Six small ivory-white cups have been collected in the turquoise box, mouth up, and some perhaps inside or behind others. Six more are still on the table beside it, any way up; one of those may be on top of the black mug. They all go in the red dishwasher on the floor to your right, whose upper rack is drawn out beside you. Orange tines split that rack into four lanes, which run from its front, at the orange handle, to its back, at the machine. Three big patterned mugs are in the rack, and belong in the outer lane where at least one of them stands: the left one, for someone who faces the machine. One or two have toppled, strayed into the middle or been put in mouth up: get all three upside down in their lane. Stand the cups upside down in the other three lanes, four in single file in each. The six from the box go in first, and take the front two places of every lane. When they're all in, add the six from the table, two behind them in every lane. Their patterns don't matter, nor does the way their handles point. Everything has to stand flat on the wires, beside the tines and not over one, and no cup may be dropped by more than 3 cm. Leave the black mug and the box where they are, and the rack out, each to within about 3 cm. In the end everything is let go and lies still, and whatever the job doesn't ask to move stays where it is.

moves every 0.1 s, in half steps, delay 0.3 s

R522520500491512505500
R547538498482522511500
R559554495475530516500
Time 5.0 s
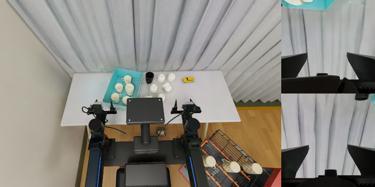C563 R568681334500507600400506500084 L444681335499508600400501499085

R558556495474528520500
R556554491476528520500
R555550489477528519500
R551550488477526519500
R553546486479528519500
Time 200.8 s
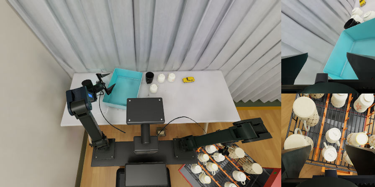C563 R651751271529591470438494422074 L452698384572516568534577446084

R442484559510498512500
R444484560510498512500
R442484559510496512500
R439484561510496514500
R442484559510496514500
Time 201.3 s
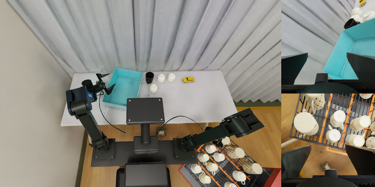C563 R642746284526594475441495419074 L452698384572516568534577446084

R442486557510498514500
R442484557510498514500
R445486554508498513500
R446486556508498513500
R444486558508498515500
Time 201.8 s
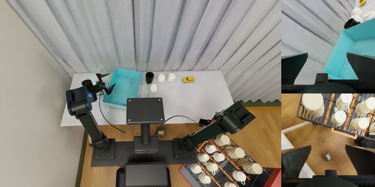C563 R630742298520596482445496416074 L452698384572516568534577446084

R445486554508498515500
R443488552507498517500
R441490553507496517500
R440492557507496519500
R438494557505496519500
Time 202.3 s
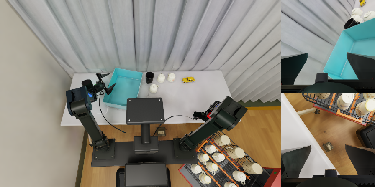C563 R618739312512598488449496414074 L452698384572516568534577446084

R436496556503498521500
R434496554503498521500
R435498552503498521500
R433500550503498521500
R433500550503498521500
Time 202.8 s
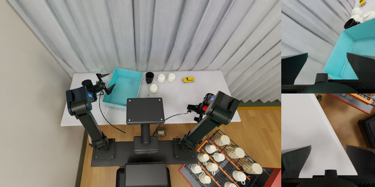C563 R608738325503600491454494412074 L452698384572516568534577446084

R433500550503498521500
R433500552503498521500
R433500550501498520500
R433500548501498520500
R432500546501498518500
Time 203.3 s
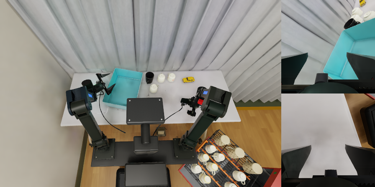C563 R595739339492600494458491410074 L452698384572516568534577446084

R432498546503498519500
R430494545503498519500
R430492545503498519500
R430492545503498519500
R430490543505498517500
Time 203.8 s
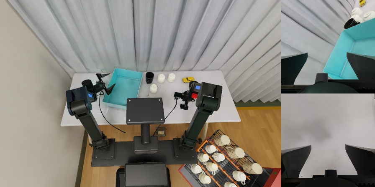C563 R580739353482598497462490408074 L452698384572516568534577446084

R430486543505498517500
R430486545505498517500
R432482544507500517500
R430480541507500517500
R432480546507498517500
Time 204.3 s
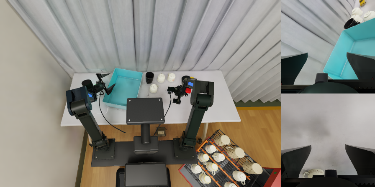C563 R567738364474597501466492406074 L452698384572516568534577446084

R431480548507496517500
R432478546507498517500
R432476542507498517500
R432478542507496517500
R439482539506496515500
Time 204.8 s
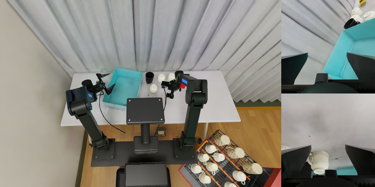C563 R553734375466594508468496405074 L452698384572516568534577446084

R446484534504498513500
R453486527504498513500
R467490515502498511500
R474492512500498510500
R474492512500498510500
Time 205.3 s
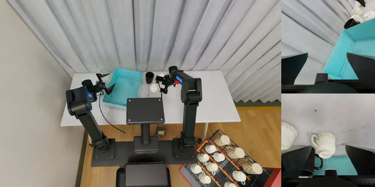C563 R542730384459590512470499405074 L452698384572516568534577446084

R472492510500498510500
R472494508501498508500
R476494508501498508500
R476494508501498508500
R476494508501498508500
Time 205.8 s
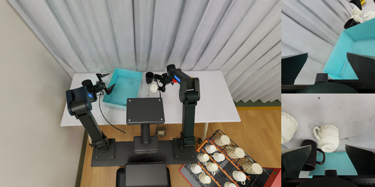C563 R538730388456589513471500404074 L452698384572516568534577446084

R478494509501498508500
R483494503499498508500
R488494500499498506500
R488496498499498506500
R488496496497498506500
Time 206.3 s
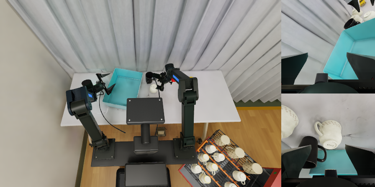C563 R536729390455588514471501404074 L452698384572516568534577446084

R488496496497500506500
R488496496499500506500
R492498497
R496498497
R498498500
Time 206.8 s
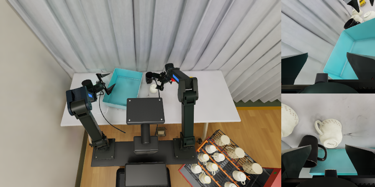C563 R535729390454588514471500404074 L452698384572516568534577446084

hold
hold
hold
hold
R488506500500500500507
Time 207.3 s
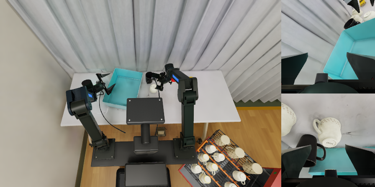C563 R534729389453587514471499404074 L452698384572516568534577446084

R474514500500500500507
R471542503
R477568504
R491558503
R497536504
R499522506
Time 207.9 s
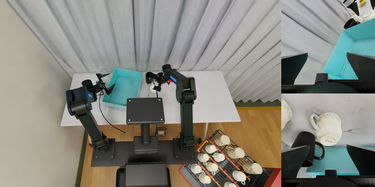C563 R529735390452587514472500404080 L452698384572516568534577446084

R499518504
R502514500
R502508500498500498460
R504508501498500498460
R504508501498500498460
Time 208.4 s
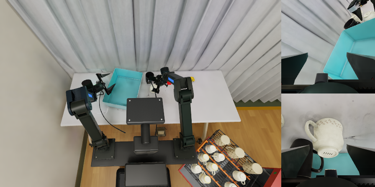C563 R528739390452587514471499404080 L452698384572516568534577446084

R504508501498500498460
R502508498498500498460
R503508496498500498460
R505462497
R503416496
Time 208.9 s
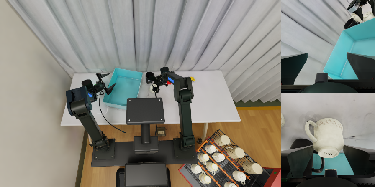C563 R528739391452587514471499404063 L452698384572516568534577446084

R500424500
R496450512508498503490
R497484504
R496492499
R496490501
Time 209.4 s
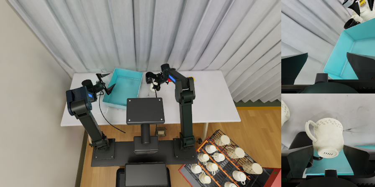C563 R529730390454588513471499404063 L452698384572516568534577446084

R497490504
R497490504
R495490503
R495492503
R498494502
R498496502
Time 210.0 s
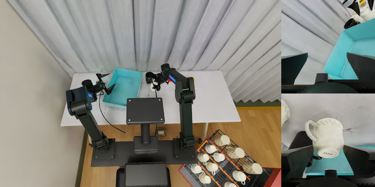C563 R528730390453587513472499404063 L452698384572516568534577446084

hold
hold
hold
R513486492498502500490
R527472482498504502490
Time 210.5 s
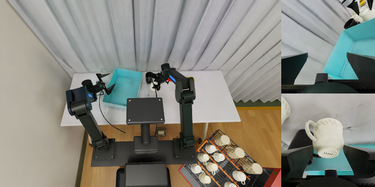C563 R528729390453587513472499404063 L452698384572516568534577446084

R548476467495506503490
R560488457491508503490
R562496453491510503490
R559500451491510503490
R557500450493508503490
R554504452493508503490
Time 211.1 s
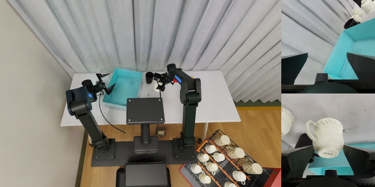C563 R539725383452587513466495406063 L452698384572516568534577446084

R553504450495510503490
R551506448495510503490
R551506448495510505490
R551508446495510505490
R550508443495512503490
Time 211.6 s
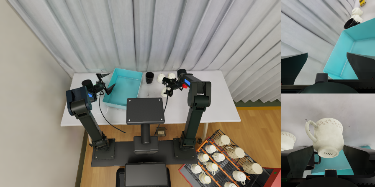C563 R553725371451586514458490410063 L452698384572516568534577446084

R546506443495512503490
R544508442497512504490
R544508440497512504490
R546508443495514503490
R544508442497514504490
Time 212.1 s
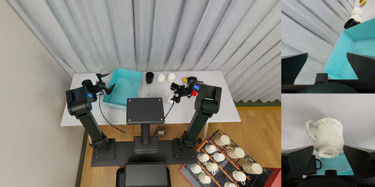C563 R565726358450585517449486415063 L452698384572516568534577446084

R544510440497516504490
R544508440497516504490
R544508440498518502490
R544508440498518502490
R544510442496518501490
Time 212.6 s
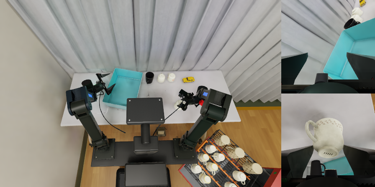C563 R578728345451584523437484424063 L452698384572516568534577446084

R546510441496520499490
R548510439496520497490
R548510439494520497490
R549512437494520497490
R545512434492520497490
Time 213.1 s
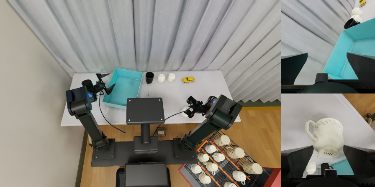C563 R590729332456584531425484436063 L452698384572516568534577446084

R543512436492520497490
R541512434492522499490
R539512431492522499490
R537512433492520499490
R532512430492520499490
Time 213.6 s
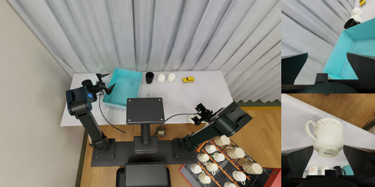C563 R603731319466586538413486453063 L452698384572516568534577446084

R530514428492522499490
R526516427492522501490
R526516429492522499490
R522516427492522501490
R520516428494522501490
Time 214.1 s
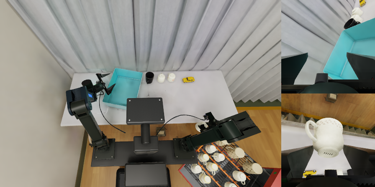C563 R614733304477588542405489472063 L452698384572516568534577446084

R516518428494522501490
R516518428494522499490
R514518425494522501490
R512518425494522501490
R510518427494522501490
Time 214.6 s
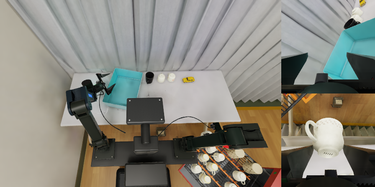C563 R622736287489589544401491493063 L452698384572516568534577446084

R510518427496522501490
R508518426498522502490
R508518428496520501490
R505518430498520502490
R505520430498522502490
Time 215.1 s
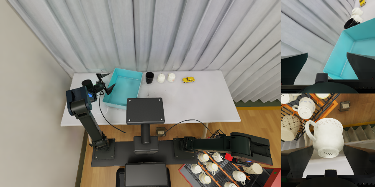C563 R628740268502590543401494516063 L452698384572516568534577446084

R505520430499522504490
R505520432499520504490
R503520432500520502490
R500520435502520502490
R500520435504520503490
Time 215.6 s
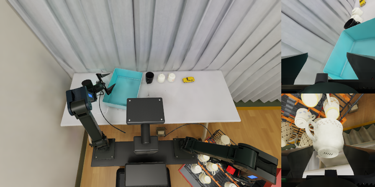C563 R632744252512590541406497533063 L452698384572516568534577446084

R502520436504520503490
R502520439506520501490
R497522443506518501490
R495524442508518501490
R495526442508518501490
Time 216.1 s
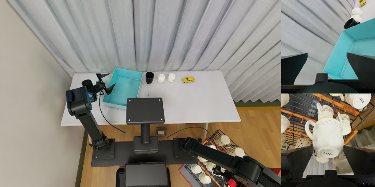C563 R636749231522590537414500551063 L452698384572516568534577446084

R493528444508518499490
R491532446508518499490
R490532448508518501490
R489540454508516501490
R489548458508516499490
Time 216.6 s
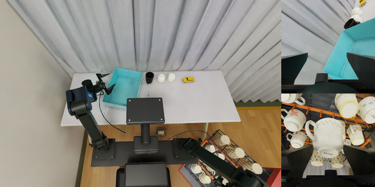C563 R637755216530589535422501563063 L452698384572516568534577446084

R488552462508516499490
R491558480508510501490
R496558501506504501490
R494554513506500503490
R494546513506500503490
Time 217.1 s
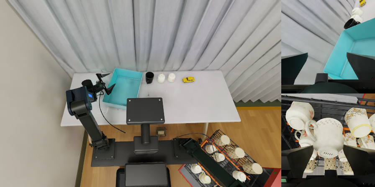C563 R636767203536587533430502571063 L452698384572516568534577446084

R496530510
R494526509
R494524511
R492524513
R492522513506500503490
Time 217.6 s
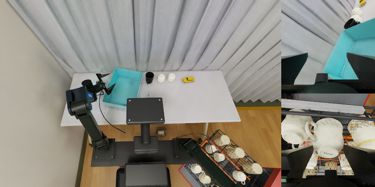C563 R636775203536587533430502571063 L452698384572516568534577446084

R494520511
R494520511
R492520513
R492516513
R492510513
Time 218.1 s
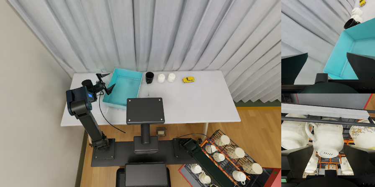C563 R636779203536587533430502571063 L452698384572516568534577446084

R492506513
R492506513
R492506513
R492506513
R494504513
R496502510
R497500506
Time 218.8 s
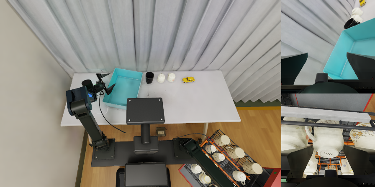C563 R635781203536587534430501571063 L452698384572516568534577446084

R497500506
R497500504
R500500502
hold
hold
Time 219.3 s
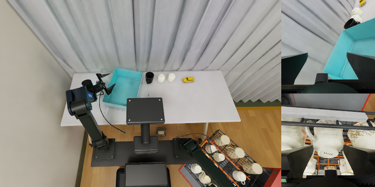C563 R635781204535587535430499571063 L452698384572516568534577446084

R500500500500500500514
R500500500500500500510
R500474500500500500508
R498450500
R501432496
R501430496
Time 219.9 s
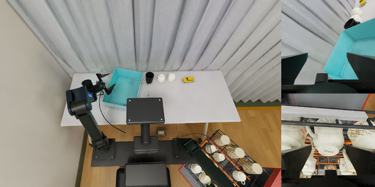C563 R635780205535587536430499571072 L452698384572516568534577446084

R496442522499496504500
R493452545499492506500
R488468561499490508500
R485478565497488508500
R486482559495488507500
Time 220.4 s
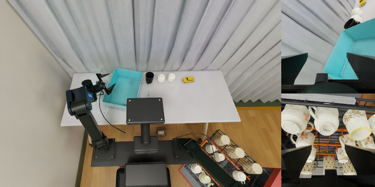C563 R634765209534586537428499570072 L452698384572516568534577446084

R488484559495488507500
R488486559493488507500
R486488561495488507500
R486486559493488507500
R484486558493490507500
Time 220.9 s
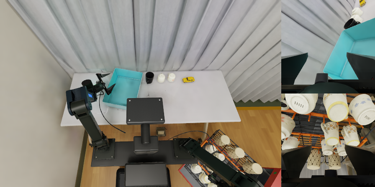C563 R631760227526587541421495561072 L452698384572516568534577446084

R486486559493490507500
R486486559493488507500
R486486559493488505500
R486486559493490505500
R488484559493490505500
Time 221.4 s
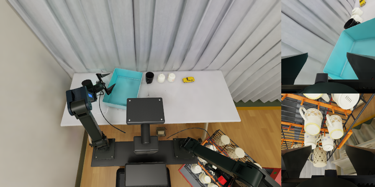C563 R627756245517589543415491553072 L452698384572516568534577446084

R490482559493490505500
R490482559493490505500
R490482559493490503500
R492482560493490503500
R494482560493490503500
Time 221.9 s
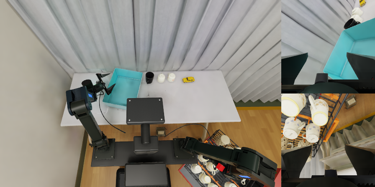C563 R624751262509590543410489543072 L452698384572516568534577446084

R494482562493492503505
R494482562496492501505
R494482560496492501500
R496482562496492499500
R495482566498492500500
